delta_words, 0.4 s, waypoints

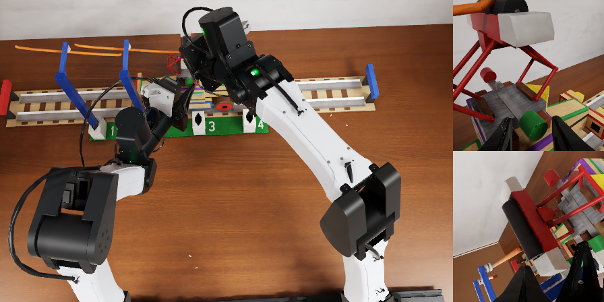R -80 640 466, -54 59 60, 40 81 -44, 0. L -95 734 454, 51 6 86, 86 0 -51, 30. Camera 899, 0 93 37, 100 0 0

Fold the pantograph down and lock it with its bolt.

R away 1 tipaway 0 L right 1 tipaway 0 close 30
